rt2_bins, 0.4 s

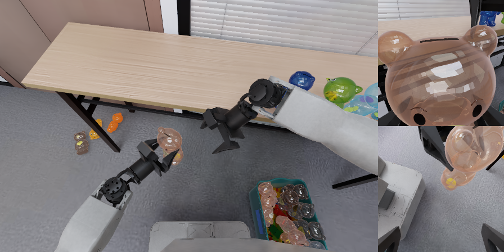R 403 -10 789, -23 60 -77, 94 35 0, 89. L 403 120 740, 71 -70 -9, -70 -72 2, 62. Base. Camera 159 58 1321, 48 0 -88, 0 -100 0

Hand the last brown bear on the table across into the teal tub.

0 128 128 128 128 128 128 0 110 74 90 129 129 64 112 128 128 128
